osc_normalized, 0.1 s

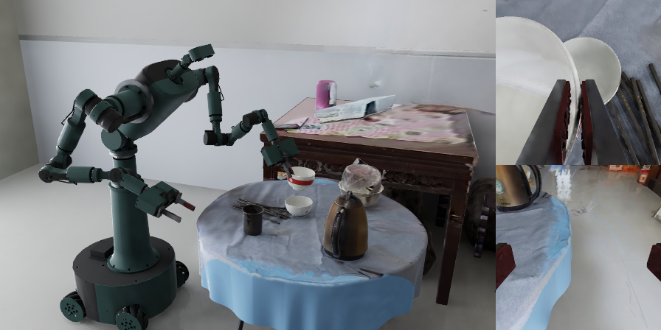R 320 -427 195, 94 -2 -35, -2 -100 2, 86. L 544 101 170, 52 -21 -83, -56 -82 -15, 6. Camera 1004 -1677 880, -32 88 -34, 94 34 0

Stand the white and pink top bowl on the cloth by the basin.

[0.000, 0.000, 0.000, 0.000, 0.000, 0.000, -1.00, -0.009, 0.066, 0.049, -0.003, -0.004, 0.058, 1.00]
